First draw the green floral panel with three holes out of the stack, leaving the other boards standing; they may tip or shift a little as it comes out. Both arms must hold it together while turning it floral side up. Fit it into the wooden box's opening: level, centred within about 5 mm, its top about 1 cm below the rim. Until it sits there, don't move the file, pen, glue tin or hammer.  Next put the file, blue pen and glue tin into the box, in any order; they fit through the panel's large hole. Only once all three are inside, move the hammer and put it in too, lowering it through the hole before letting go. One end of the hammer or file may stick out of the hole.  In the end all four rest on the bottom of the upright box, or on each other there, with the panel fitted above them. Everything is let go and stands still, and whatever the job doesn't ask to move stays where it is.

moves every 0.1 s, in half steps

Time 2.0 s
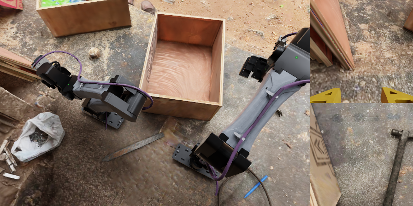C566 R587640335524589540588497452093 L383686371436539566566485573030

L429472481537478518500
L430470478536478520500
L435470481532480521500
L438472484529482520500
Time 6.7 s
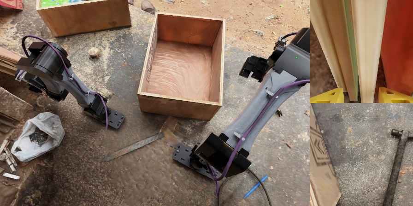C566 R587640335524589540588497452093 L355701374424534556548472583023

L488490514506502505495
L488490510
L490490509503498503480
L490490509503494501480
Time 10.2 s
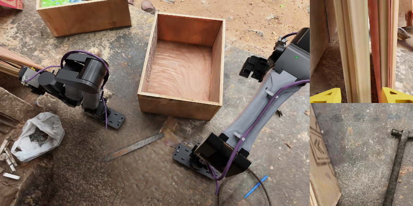C566 R587640335524589540588497452093 L366678362412505548545474585029

L480382471525490528500
L480390477522494524500
L480400483520496523500
L483438493514500512500
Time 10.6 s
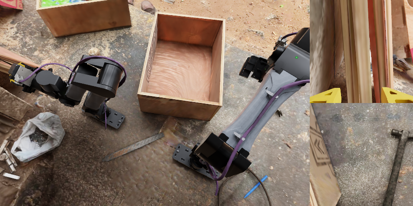C566 R587640335524589540588497452093 L364660356410484541544474586029

L488468502509502503500
L491478505507504502500
L492478507507504502500
L492478507507504502500
L492478507507504502500
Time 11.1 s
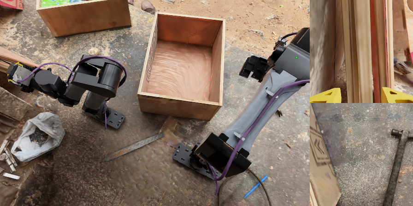C566 R587640335524589540588497452093 L364658355410482540544473586029

L494482506504504501500
L495492506
L497502505
L499506504
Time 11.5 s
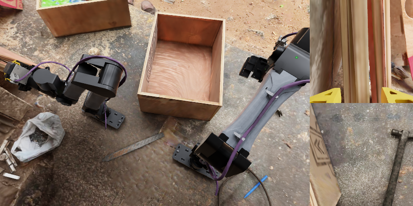C566 R587640335524589540588497452093 L363656356411481541545471585029

L499506504
L499504503
hold
hold
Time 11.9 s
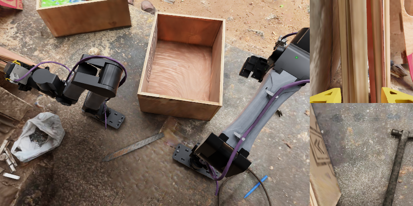C566 R587640335524589540588497452093 L363657356411482542545471584029

hold
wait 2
L486492502503498503500
L475484508504498505500
L464480511504498507500
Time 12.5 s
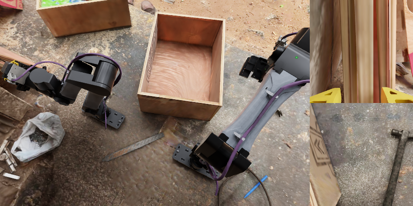C566 R587640335524589540588497452093 L360658357411484542545470584029

L462472514505496509500
L464470518507498510500
L464474518507496508500
L477480507506496506500
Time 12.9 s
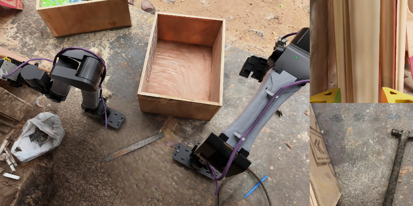C566 R587640335524589540588497452093 L353656360411483543546470583029

L490482501504494507500
L499486496504494507500
L501488496504494507500
L501490496504494505495
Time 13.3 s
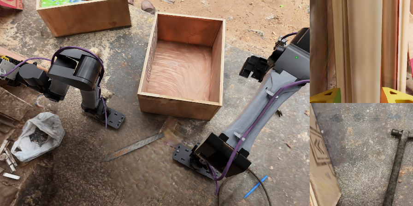C566 R587640335524589540588497452093 L353655360411482542546470584029

L499496496501494504495
L503476495501494508490
L506454494497492511490
L513426494498492520490
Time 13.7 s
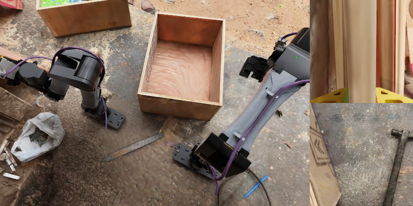C566 R587640335524589540588497452093 L353652360411479540545470584016

L517408493497490524492
L517406493497492524493
L521386493498494532494
L523366486501492542495
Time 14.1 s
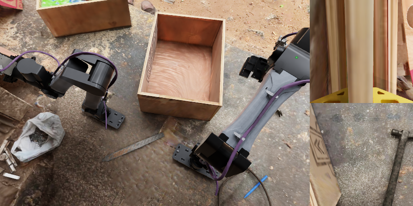C566 R587640335524589540588497452093 L354647360410479539543471585012

L526348483503490549495
L526352483504492551505
L530356482506492551500
L532360482508492552500
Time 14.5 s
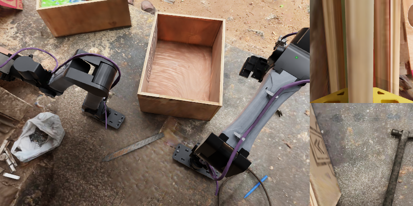C566 R587640335524589540588497452093 L353645360410480539543472586012

L533362483508494552500
L533362483508494552500
L533364483508494552500
L533368485507494550500
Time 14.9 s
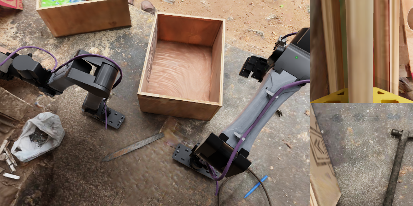C566 R587640335524589540588497452093 L353642359410478538543473586012

L534382487507496548500
L531404490505496542500
L525430494505498534500
L522446495505500528500
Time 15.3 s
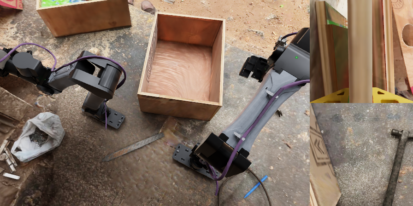C566 R587640335524589540588497452093 L354634359412469536544476587012

L519452494503500524500
L518458496505500522500
L514466498504500518500
L512474498504502513500
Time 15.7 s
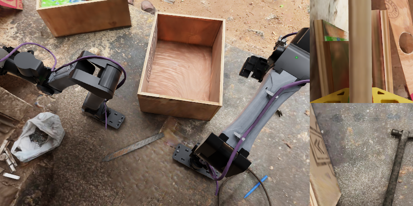C566 R587640335524589540588497452093 L356630358414463535545479587012

L508482499503502510500
L506486500502502508500
L504490501
L504492499
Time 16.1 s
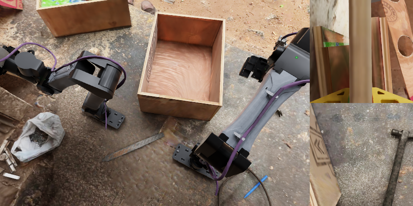C566 R587640335524589540588497452093 L356629358415461535545480587012

L504494499
L504494499
L502496499
L502496499
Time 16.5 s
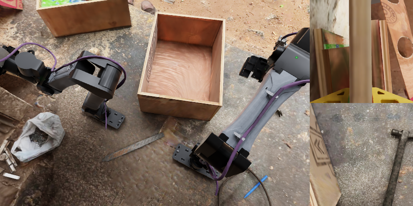C566 R587640335524589540588497452093 L356629358415460535545480587012

hold
hold
hold
hold
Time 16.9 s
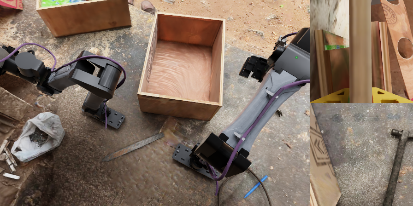C566 R587640335524589540588497452093 L356628358415460535545479587012

hold
L508474498501500504490
L512452492501500508490
L524410482501500516490
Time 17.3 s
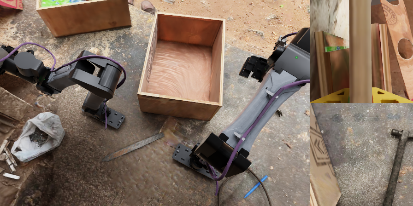C566 R587640335524589540588497452093 L356627357415460535545479587012

L533372473502500527490
L544344467503498535490
L550336467502498539490
L553340469501500537490
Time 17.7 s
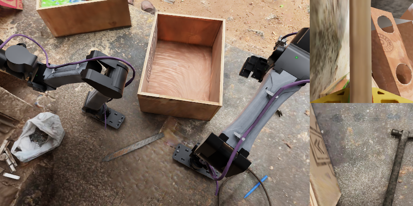C566 R587640335524589540588497452093 L359606352422446532547485587012

L554348471501500535490
L552354471500500534490
L550360472501502531490
L547364470503502529490
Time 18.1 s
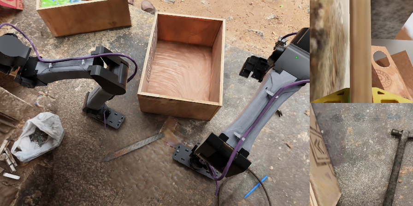C566 R587640335524589540588497452093 L366582346434431531546495588012

L538370469504502526490
L527380473508506518490
L512392473514508510490
L504398474516508499490
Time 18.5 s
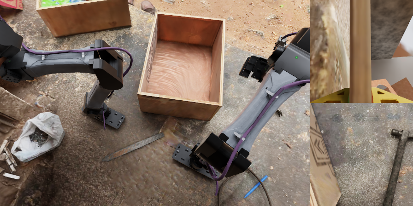C566 R587640335524589540588497452093 L374559341449420531543508590012

L497402471520506490490
R503498501502502499500 L496420487519502479490
R505498503 L485444498518494471490
R485482513513506496460 L471484522518490463490
